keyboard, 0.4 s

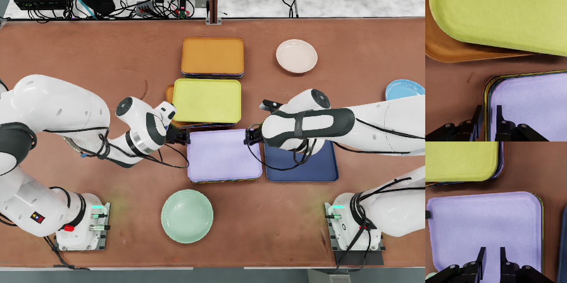R 136 925 354, -44 90 -1, 90 44 1, 22. L -119 988 379, 43 90 3, 90 -43 7, 21. Camera 1043, -1 93 36, 100 1 0

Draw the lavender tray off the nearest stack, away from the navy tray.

L> r1 x21
